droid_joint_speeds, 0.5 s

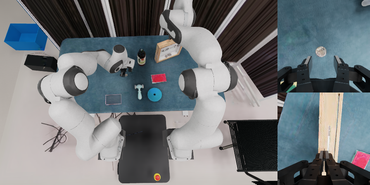R joints 5 27 -1 -87 3 115 24, 691 -186 257, 2 3 -100, -91 -42 -3, 2. L joints 42 34 -49 -130 44 144 17, 511 163 47, -2 0 -100, -98 20 2, 40. Camera -6 39 1136, 30 1 -95, 0 -100 -1

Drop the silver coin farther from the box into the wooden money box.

[-0.01, 0.00, 0.01, 0.00, -0.01, 0.00, 0.01, 1.00, 0.03, 0.02, -0.03, 0.01, 0.04, -0.02, -0.02, 0.53]
